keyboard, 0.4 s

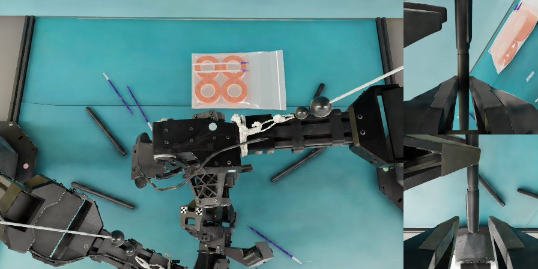R 54 652 145, 49 87 3, -4 -1 100, 26. L 22 700 136, 10 -8 99, 47 88 3, 8. Camera 801, 0 95 30, 100 0 0

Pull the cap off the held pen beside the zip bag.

R> d1 s1 L> r2 s1 x8
